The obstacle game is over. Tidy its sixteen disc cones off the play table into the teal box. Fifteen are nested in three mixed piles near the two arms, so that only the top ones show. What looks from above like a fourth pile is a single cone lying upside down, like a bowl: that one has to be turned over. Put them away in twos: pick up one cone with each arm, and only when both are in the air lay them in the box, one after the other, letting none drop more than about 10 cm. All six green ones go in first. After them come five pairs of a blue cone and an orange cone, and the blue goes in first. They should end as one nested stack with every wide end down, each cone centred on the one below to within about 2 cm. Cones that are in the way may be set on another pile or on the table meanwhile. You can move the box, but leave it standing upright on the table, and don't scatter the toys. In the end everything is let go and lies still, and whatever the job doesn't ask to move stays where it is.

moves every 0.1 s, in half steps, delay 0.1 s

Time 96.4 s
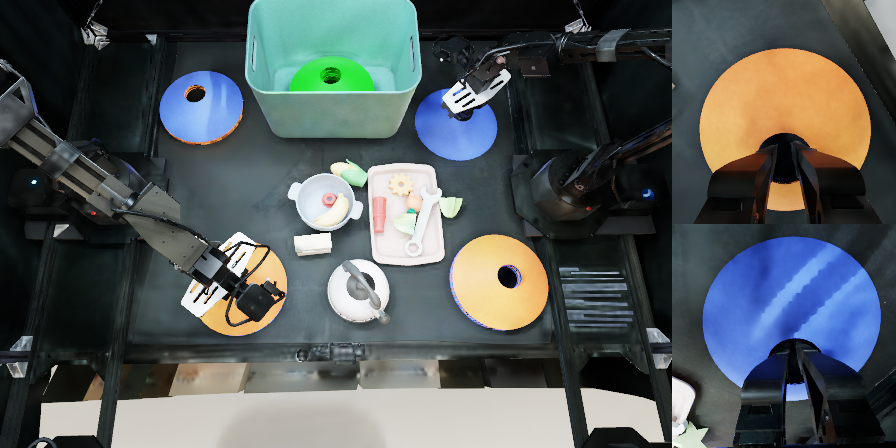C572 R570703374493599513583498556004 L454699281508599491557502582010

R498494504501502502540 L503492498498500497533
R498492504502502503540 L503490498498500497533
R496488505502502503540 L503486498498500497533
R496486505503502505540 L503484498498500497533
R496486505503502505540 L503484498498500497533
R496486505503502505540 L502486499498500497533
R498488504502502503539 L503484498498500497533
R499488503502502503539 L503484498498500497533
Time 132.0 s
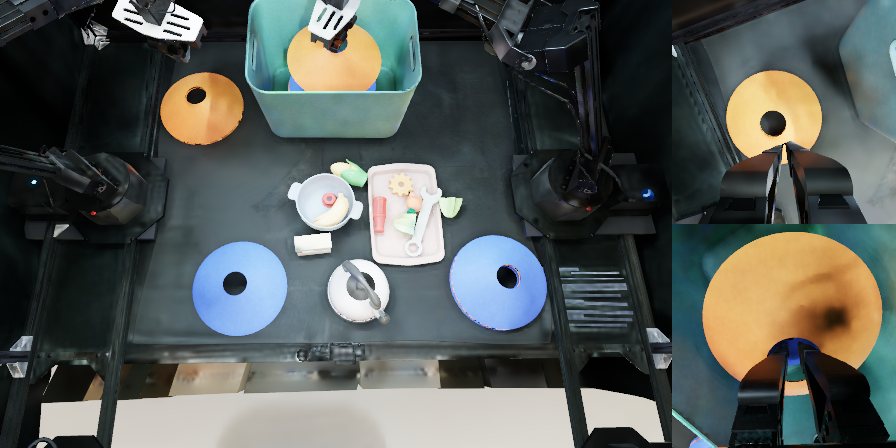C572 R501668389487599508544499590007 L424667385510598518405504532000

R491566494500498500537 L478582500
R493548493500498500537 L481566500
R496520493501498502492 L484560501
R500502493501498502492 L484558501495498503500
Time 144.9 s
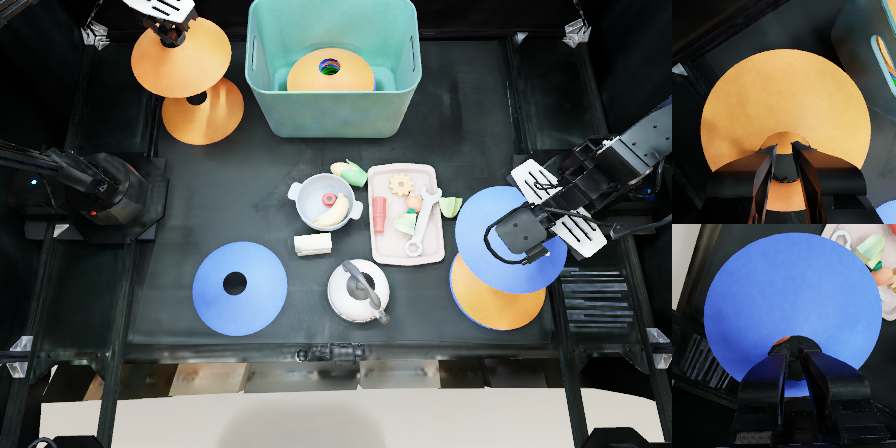C572 R576661300486599492448499585007 L423655388508599511413501550011

R466424543500534500537 L518422498500518500532
R475448532500524500537 L512460497501508497532
R484464520499516503537 L510484496501504497532
R486470516499512503537 L508488497501502497532
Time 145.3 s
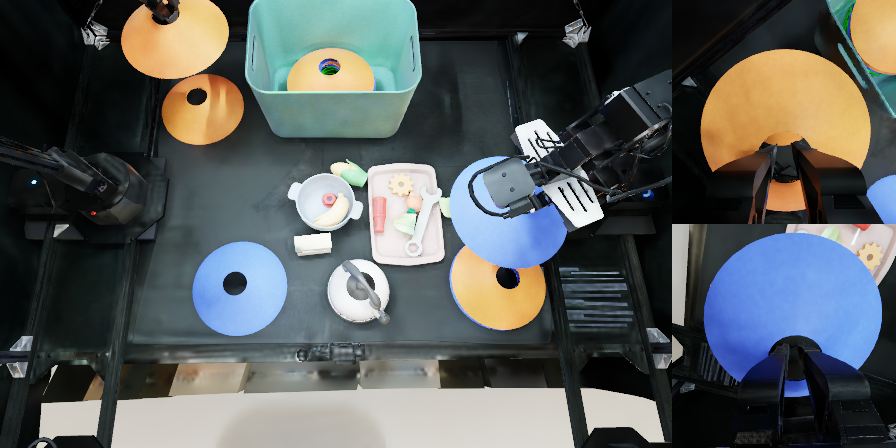C572 R571649306486599496465499594007 L425644388508599509418502557011

R487476513498510501537 L509490499502502499532
R487478513500510500537 L506490498502502499532
R490480511498510501537 L506494498502502499532
R490480511499508503537 L502496499502500499532
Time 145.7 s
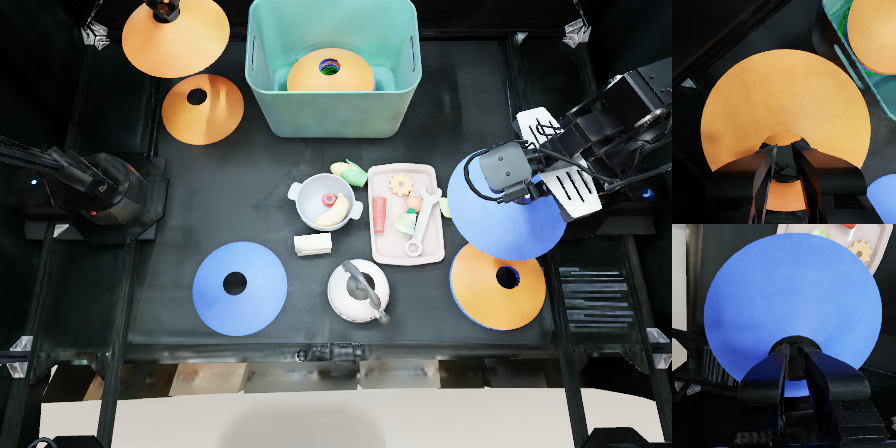C572 R570646308486599497470499595007 L426643388509599509418502557011

R490480511499508503537 L501496502502500499532
R492484510499506503537 L503498501502500499532
R494490506498504501537 L500498500500500500532
R493492504500504500537 L500500500500500500532
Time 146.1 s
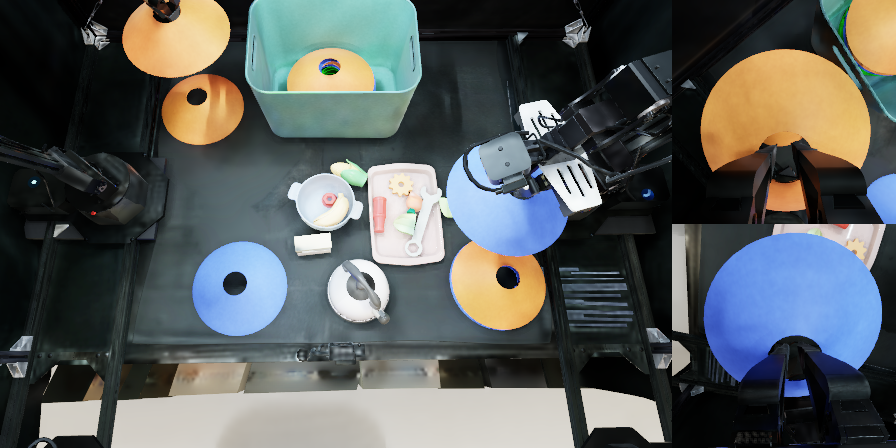C572 R569644309485599497473499596007 L426643388509599510418502558011

R497494502498502501537 L500500500500500500532
R497494502499502503537 L500500500500500500532
R497494502499502503537 L500500500500500500532
R498494501499502503537 L500500500500500500532
R497496502499502503537 L500500500500500500532
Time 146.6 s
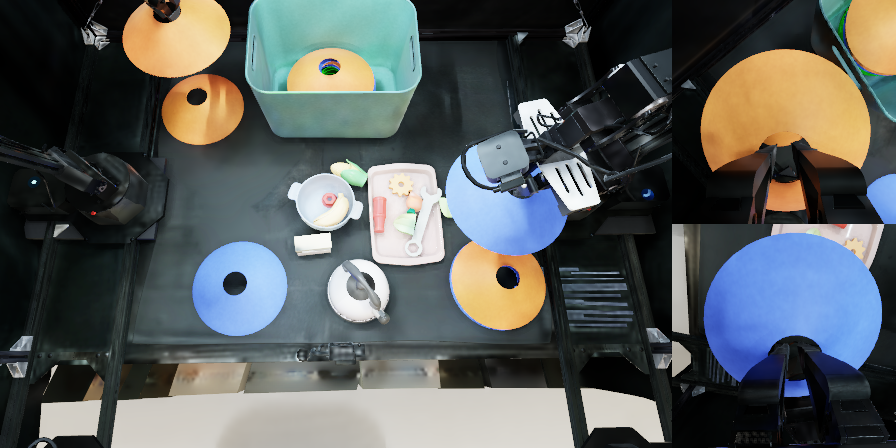C572 R569644309485599497474499597007 L426643388509599510418502558011

R498496501498500501537 L500500500500500500532
R498498501500500500537 L498500501500500500532
R500498500500500500537 L500500500500500500532
R502500499500498500537 L500500500500500500532
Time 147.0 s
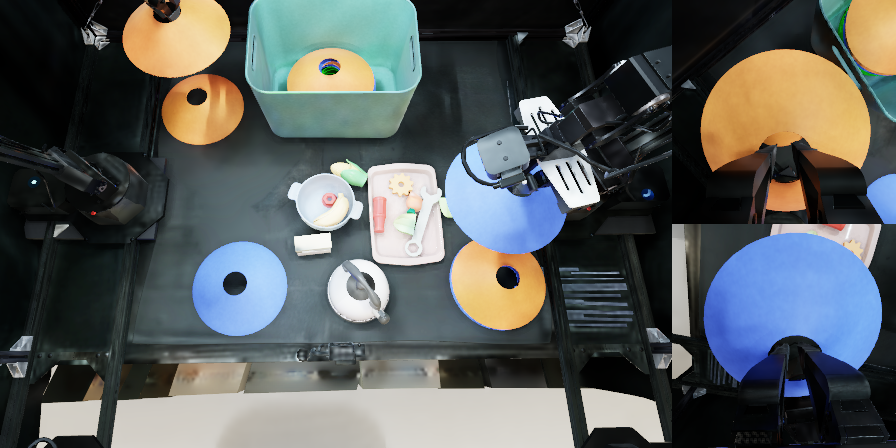C572 R568643309484599497475499597008 L426643388509599510418502558011

R502500499500498500537 L500500500500500500532
R483500522500506500537 L500500500500500500532
R466502548500512500537 L500500500500500500532
R454502565502518499537 L500500500500500500532
R451502569500518500537 L498500501500500500532
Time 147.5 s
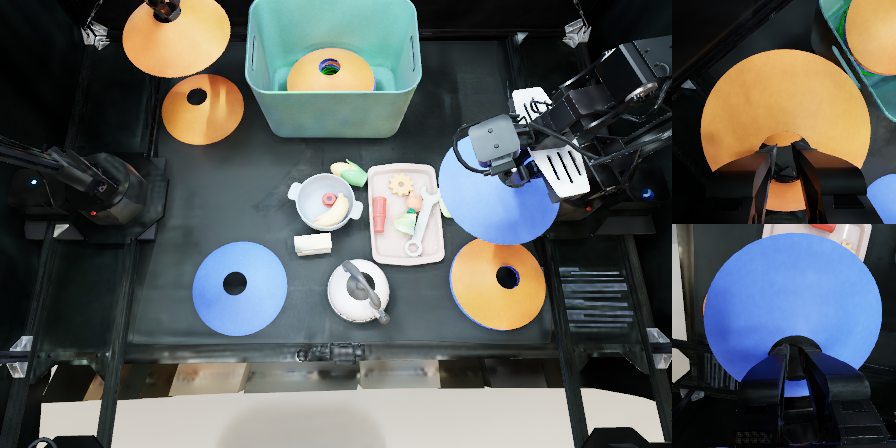C572 R565643314484599498479499598008 L426643388509599510418502558011

R450502567500518500537 L500500500500500500532
R450502567499518498537 L500500500500500500532
R450502567500518500537 L500500500500500500532
R450502567500518500537 L500500500500500500532
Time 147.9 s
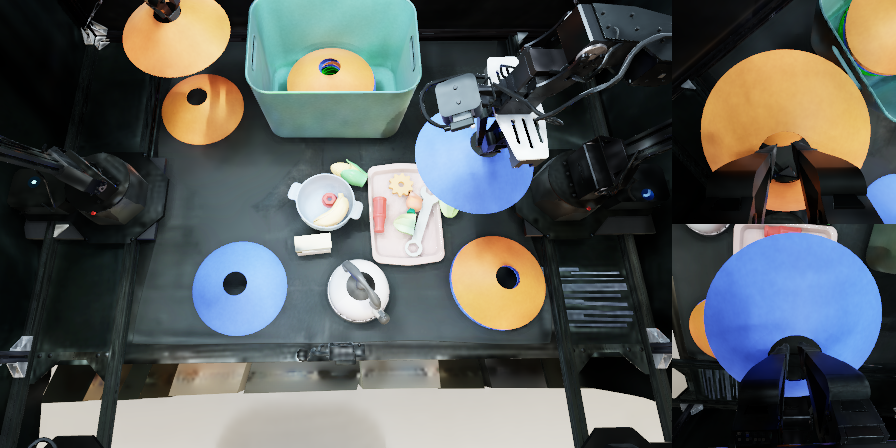C572 R557643326484599500490498599008 L426643388509599510418502558011

R452500566500518500537 L500500500500500500532
R452500566500516500537 L500500500500500500532
R450500567498516501537 L500500500500500500532
R450500567498516501537 L500500500500500500532
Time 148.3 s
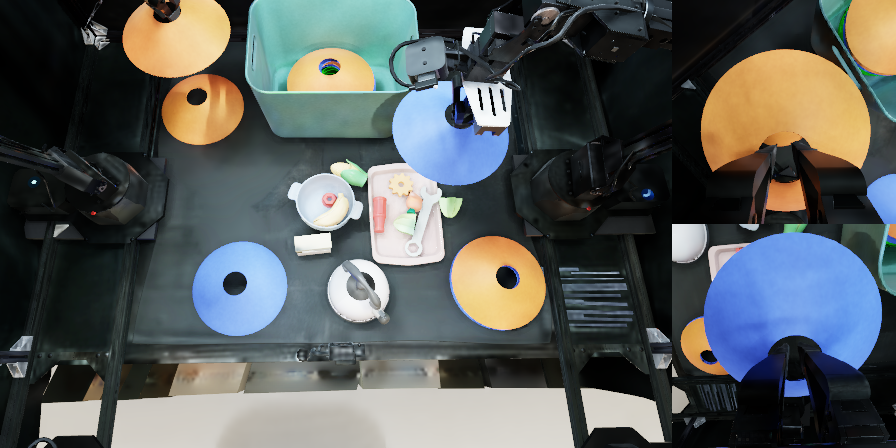C572 R548643337484599502500498600008 L426643388509599510418502558011

R451502569500518500537 L500500500500500500532
R452500566500518500537 L500500500500500500532
R452498566501516502537 L500500500500500500532
R453498568501516502537 L500500500500500500532
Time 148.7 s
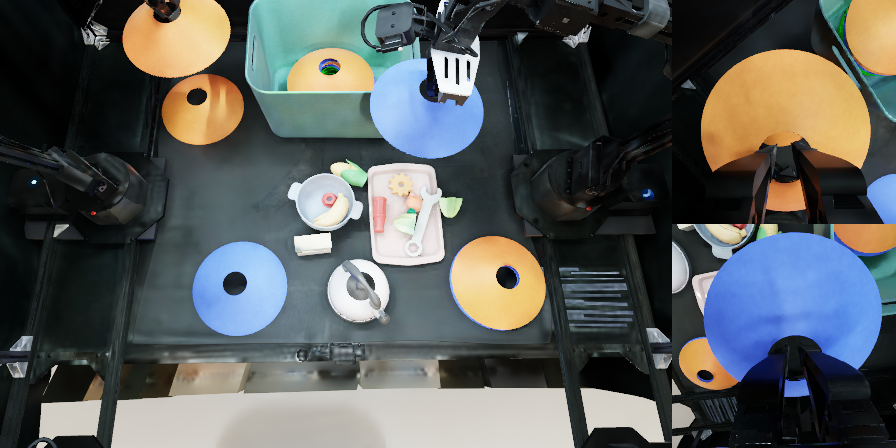C572 R539643348485599503511499599008 L426643388509599510418502558012

R454498569501518502537 L500500500500500500532
R454498569498518501537 L500500500500500500532
R454498569500518500537 L500500500500500500532
R456496568500518500537 L500500500500500500532
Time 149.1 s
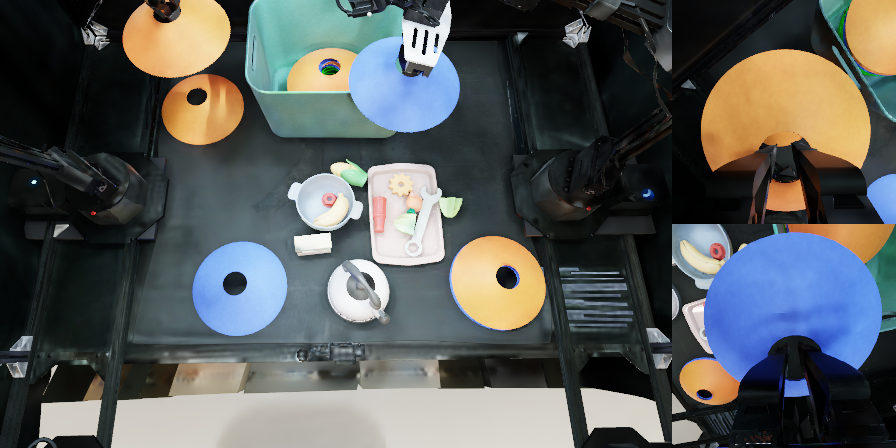C572 R530644360485599505521499598008 L426643388509599510418502558012

R455496567501518502537 L500500500500500500532
R456494568499518503537 L500500500500500500532
R457492570501518502537 L500500500500500500532
R457492570501518502537 L500500500500500500532
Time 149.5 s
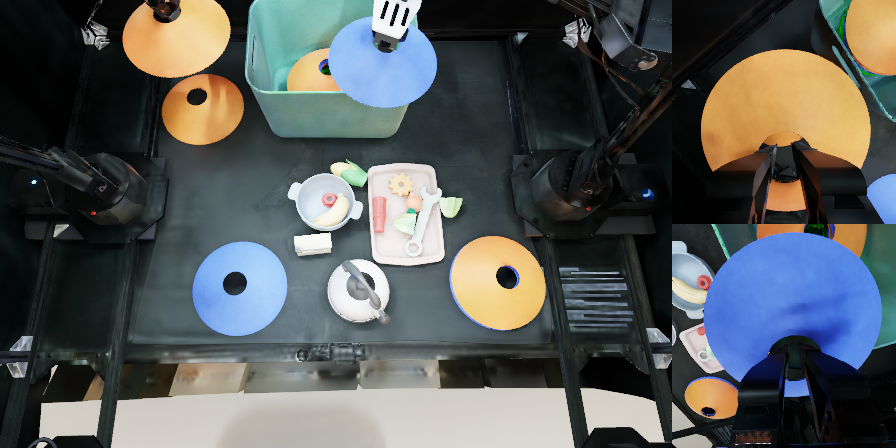C572 R522644371486599506531499595008 L426643388509599510418502558012

R456500566501520502537 L500500500500500500532
R453506563501520502537 L500500500500500500532
R455508559501518502537 L500500500500500500532
R461526544501510502537 L500500500500500500532
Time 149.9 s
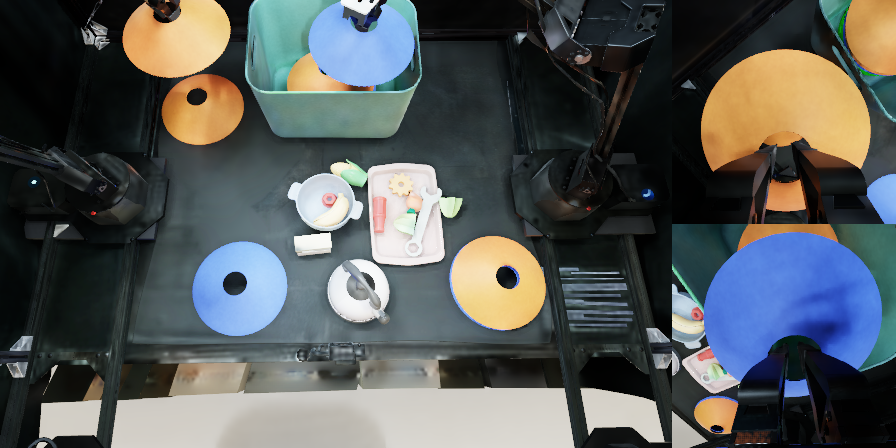C572 R512646382487599507542499591008 L426643388509599510418502558012

R465546527501504502537 L500500500500500500532
R466552517501500502537 L500500500500500500532
R468558509502498503537 L500500500500500500532
R469558503502498503537 L500500500500500500532
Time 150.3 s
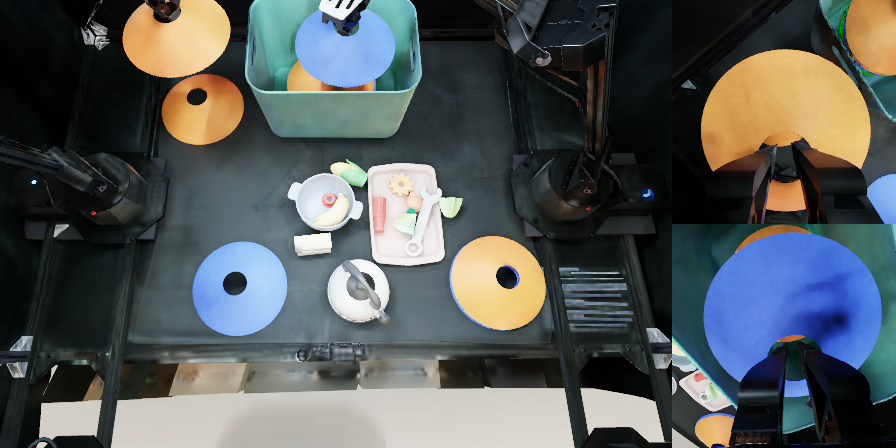C572 R505656387487599507544499590008 L426643388509599510418502558012

R474560500501498502537 L500500500500500500532
R483540496500498500537 L500500500500500500532
R490534492500498500537 L500500500500500500532
R493530493501498502537 L500500500500500500532
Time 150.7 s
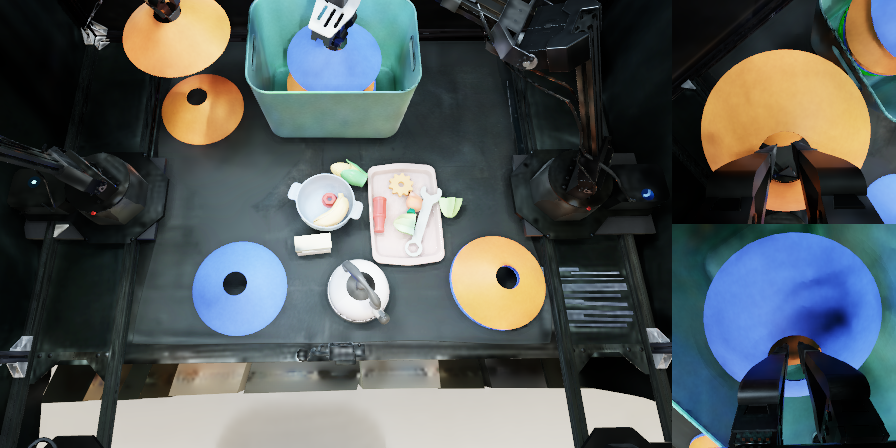C572 R501666389487599507543499590008 L426643388509599510418502558012

R496530493500498500537 L500500500500500500532
R496524490500498500537 L500500500500500500532
R497518492500498500537 L500500500500500500532
R498512494501498502537 L500500500500500500532
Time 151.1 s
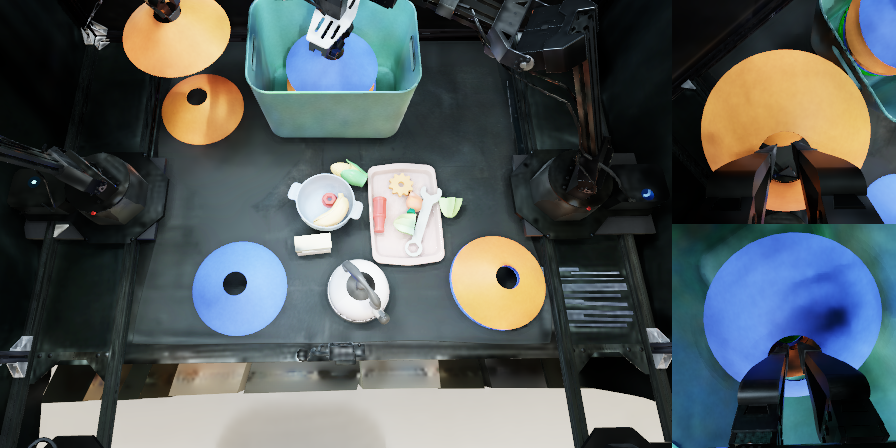C572 R500673389487599507543499590008 L426643388509599510418502558012

R500510493501498502537 L500500500500500500532
R500506493501498502537 L500500500500500500532
R499504491501498502537 L500500500500500500532
R499500491501498502537 L500500500500500500532
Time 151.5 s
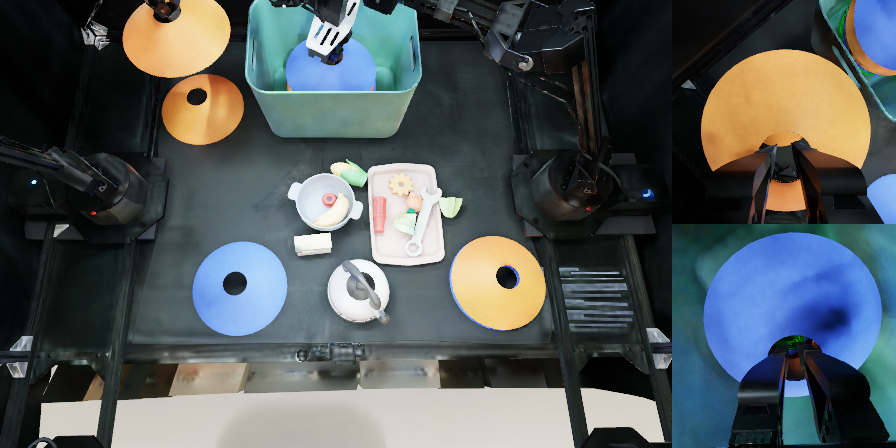C572 R499676389487599507543499590008 L426643388509599510418502558012

R499500491500498500492 L500500500500500500532
R502498492500498500492 L500500500500500500532
R502494492501498502495 L500500500500500500532
R502492492 L500500500500500500532
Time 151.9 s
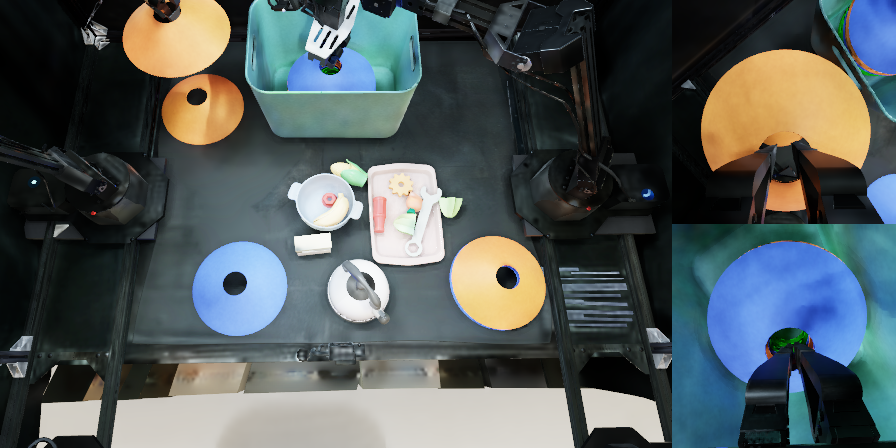C572 R499678389487599507543499590000 L426643388509599510418502558012

R500486493 L500500500500500500532
R500500500500500500500 L500500500500500500532
L500500500500500500532
L500500500500500500532
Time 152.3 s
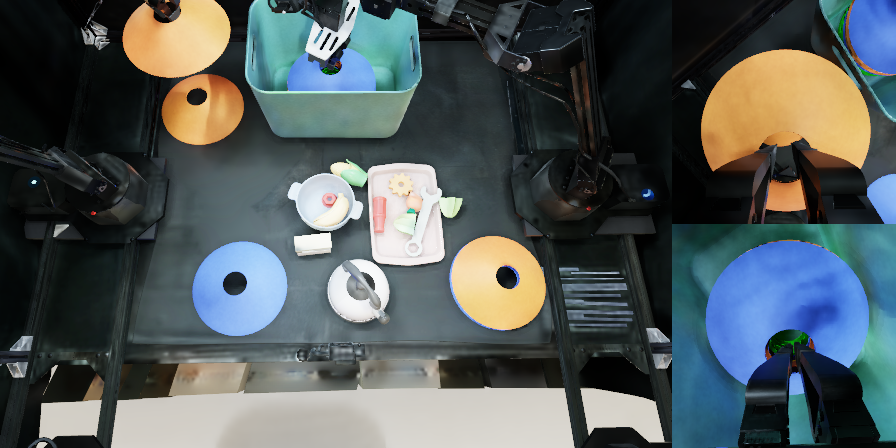C572 R499679389487599507543499590000 L426643388509599510418502558012

R500494500 L500500500500500500532
R500492500 L500500500500500500532
R498492501 L500500500500500500532
R506466491 L500500500500500500532
R514438484501498502500 L500500500500500500532
R515412479 L500500500500500500532
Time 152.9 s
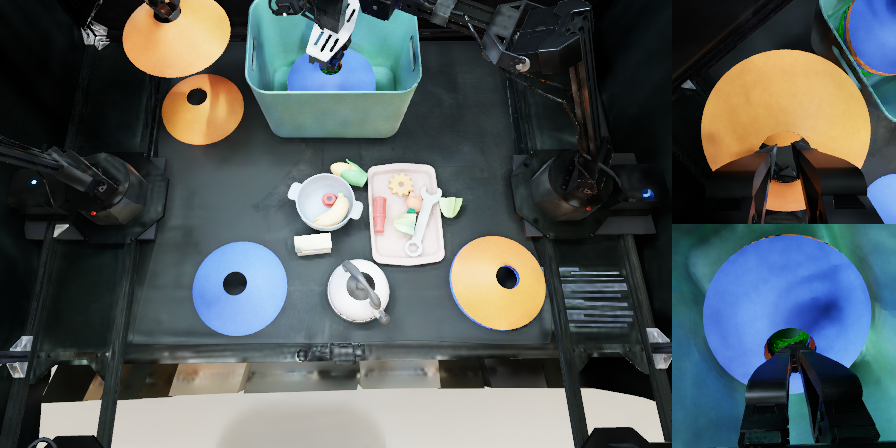C572 R500679388489599506543499590000 L426643388509599510418502558012

R506424484503498505500 L500500500500500500532
R514430474503496505500 L500500500500500500532
R525430465503496505500 L500500500500500500532
R535422454502494506500 L500500500500500500532
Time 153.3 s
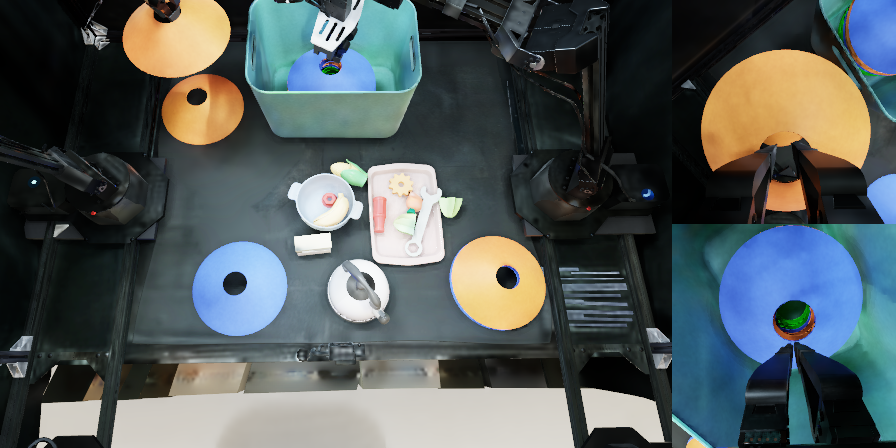C572 R503668385488599507542499591000 L426643388509599510418502558012

R529444463 L500500500500500500532
R534456460501494502500 L529500501500506500532
R542458450500490500500 L558500501500512500532
R547452439501488502500 L579502502500516500532
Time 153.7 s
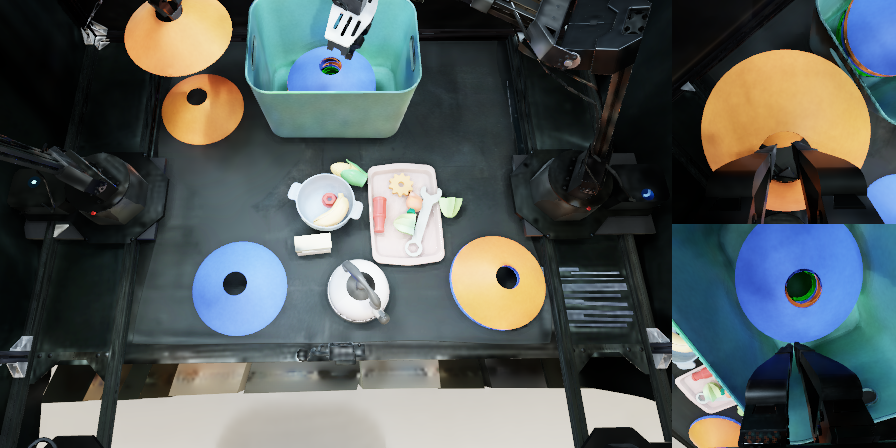C572 R508659379486599507539499592000 L429643388509599510420502559012

R535464454501490502500 L556502502500510500532
R537476453499484503500 L556500502500510500532
R545484448498478501500 L565500506500512500532
R555480437498472501500 L580502503498514501532
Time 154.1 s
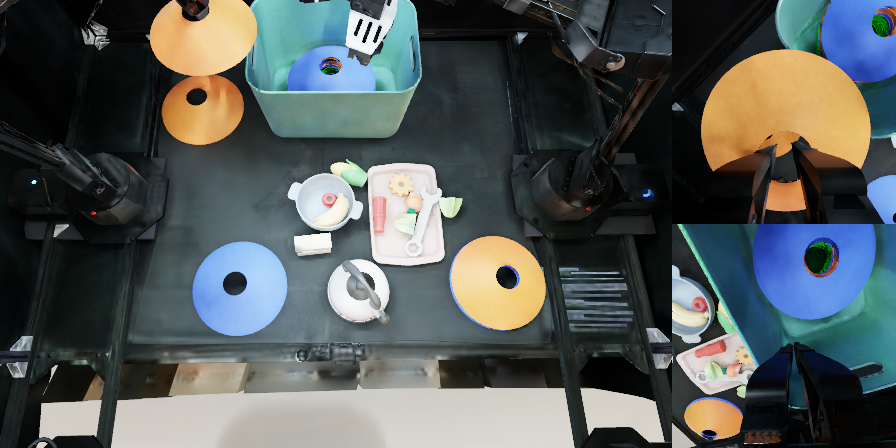C572 R515654371485599506531498595000 L440643389510599509425502566012

R537486450498480501500 L557502500498510501532
R538494452498480501500 L555500501500510500532
R546502445498478501500 L563500503500512500532
R554502435498474501500 L575500502500514500532
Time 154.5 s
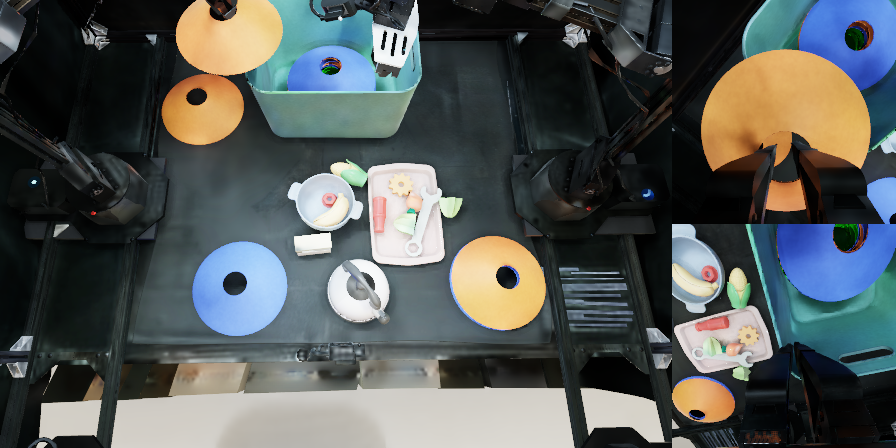C572 R523651363484599504518499598000 L452643390510599508430502571012

R538502448498480501500 L556500498500512500532
R539504449498480501500 L557498500500512500532
R547508444498478501500 L565496501500514500532
R554508435498472501500 L575498502500516500532
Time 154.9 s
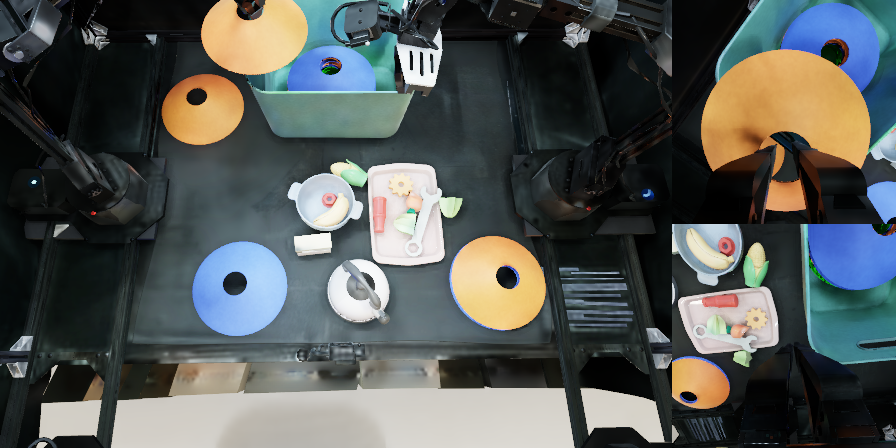C572 R531651355482598502504499600000 L463643391511599507435501576012

R541508448497480499500 L556498498499512498532
R541508448497480499500 L556504498499514498532
R546512445499478498500 L563508503501516497532
R553510434499474498500 L572514502500518500532
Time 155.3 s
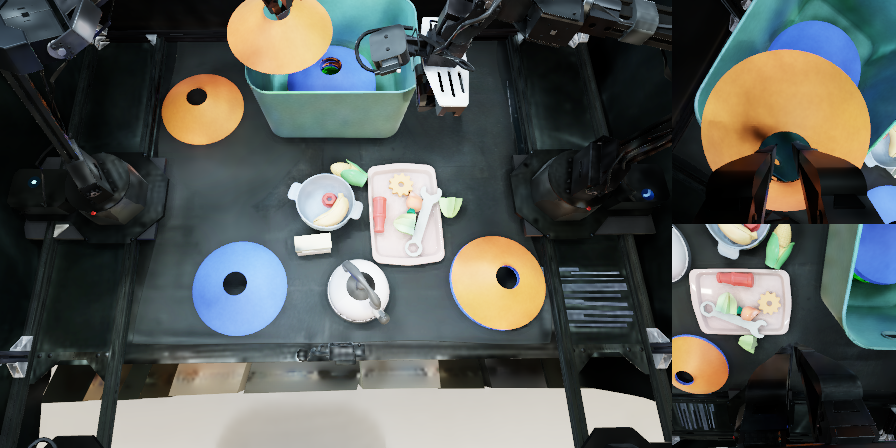C572 R538650346480598499491499600000 L475644391511599506442502581012

R539512449497480499500 L553506497500514500532
R539512449496480498500 L547520496500510500532
R547514447498478497500 L548532501501506497532
R553514434498472497500 L552544503501504497532
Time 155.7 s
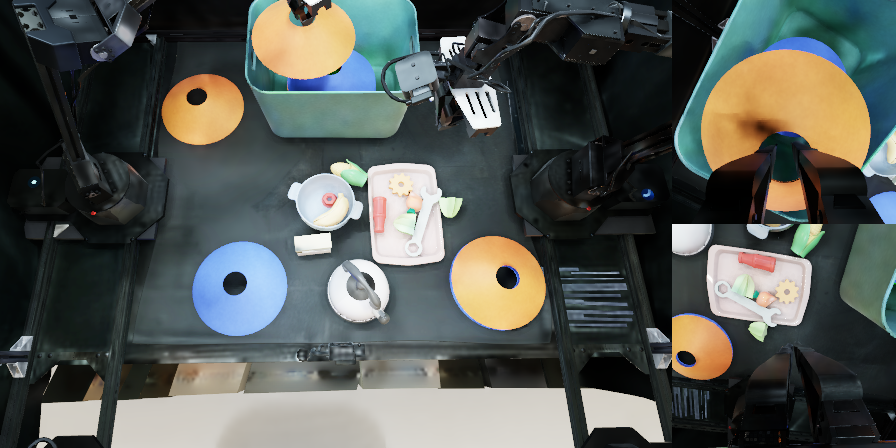C572 R546650338479598497478499597000 L485648392511599505448502586012

R541512448498480497500 L539528501501504497532
R542514450498480497500 L531536500501504497532
R547516444500478496500 L527548502501502497532
R552516436500472496500 L527560502501502497532
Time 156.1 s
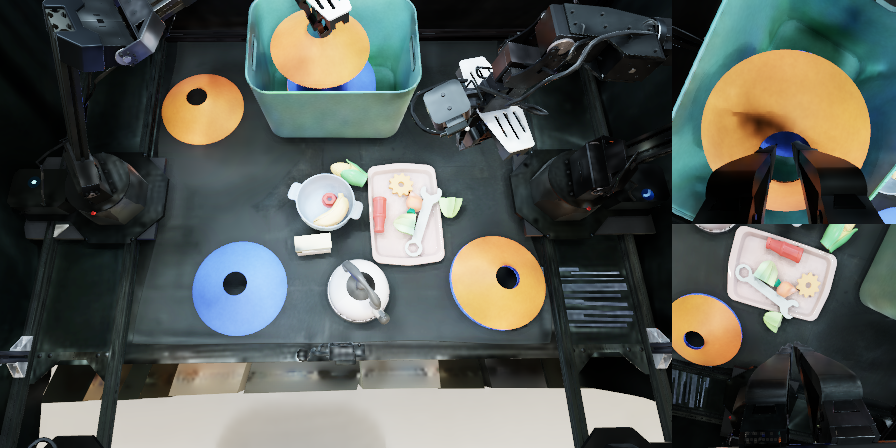C572 R553650329478597494465498594000 L492656393512599505450502587012

R540516451500478496500 L518548498500502500532
R535516461498484494500 L510542496500502500532
R531516466498486494500 L505538497500500500532
R530516465498486494500 L503536498500500500532
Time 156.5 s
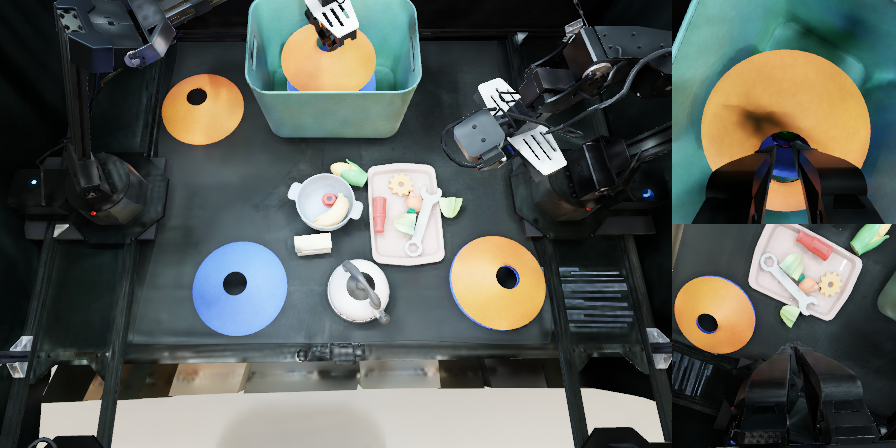C572 R560650321478597491453498588000 L495665393512599505451502587012

R525516468498488494500 L502532499500500500532
R521516473500492493500 L501524497500500500532
R518516479500492493500 L500518496500500500532
R514516481501494494500 L500516496500500500532
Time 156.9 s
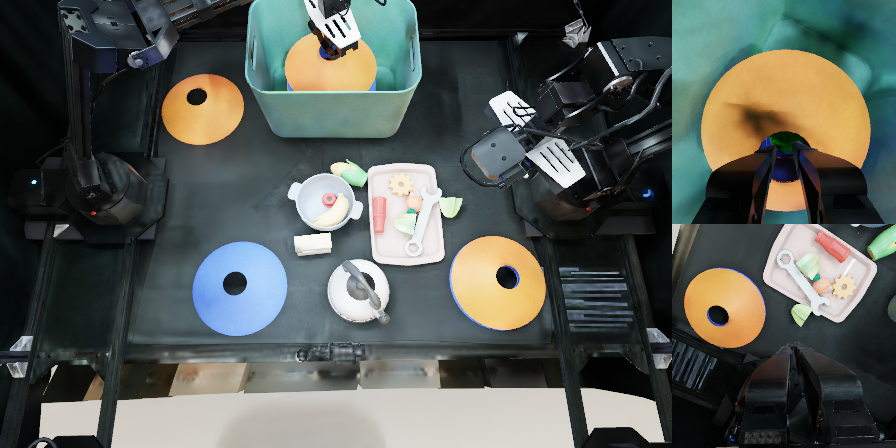C572 R564650316479597488446498584000 L496671394512599505451502587012

R514516484501494494500 L498514497500500500532
R514518484501494494500 L499512498500500500532
R510516486500496493500 L498510497500500500532
R505516492500498493500 L498508497500500500487
